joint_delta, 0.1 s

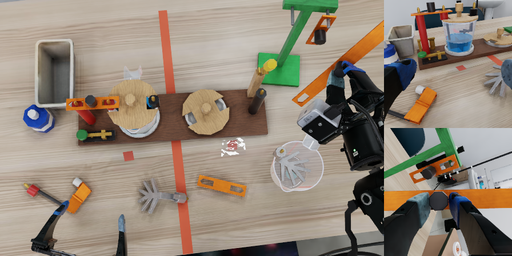R joints -26 54 -1 108 -15 -12 -13, 328 -275 247, 98 -1 -20, 18 -42 89, 18. L joints 26 -13 0 58 10 -15 -67, 184 154 94, 92 -39 6, -38 -92 -6, 93. Camera 132 -15 817, 24 -4 -97, -15 -99 0

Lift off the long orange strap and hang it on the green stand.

R643430351337319439572482
